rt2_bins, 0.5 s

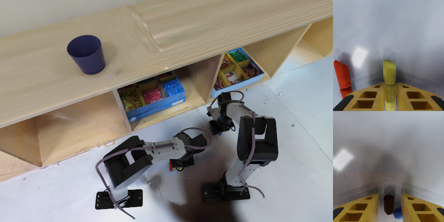R 288 -248 15, 2 2 -100, 30 -95 -2, 22. L 136 -45 15, 2 0 -100, 1 -100 0, 10. Camera -99 31 913, 50 -3 -86, -6 -100 0

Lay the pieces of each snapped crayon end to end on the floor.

0 127 128 128 128 130 129 194 128 128 128 128 128 128 255
